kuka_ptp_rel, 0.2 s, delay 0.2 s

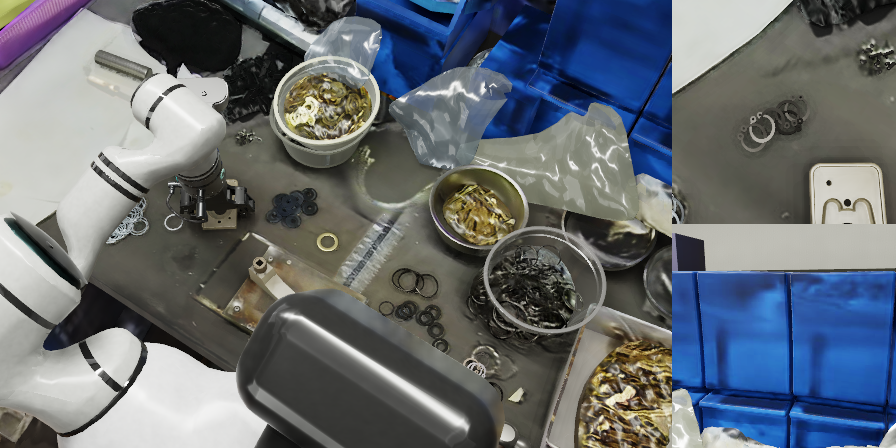R joints -9 122 -56 -105 -103 -59 117, 426 -321 196, 93 25 -25, 27 -96 2, 64. L joints -14 -104 83 100 158 101 -223, 315 367 17, 20 14 -97, 58 -81 0, 63. Camera -49 -70 919, 42 28 -87, 55 -83 0

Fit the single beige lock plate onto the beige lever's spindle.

L: PTP_REL {A1 0.10, A2 0.58, A3 0.83, A4 -0.28, A5 -0.55, A6 -0.70, A7 -0.62}
L: GRIP(64.0)
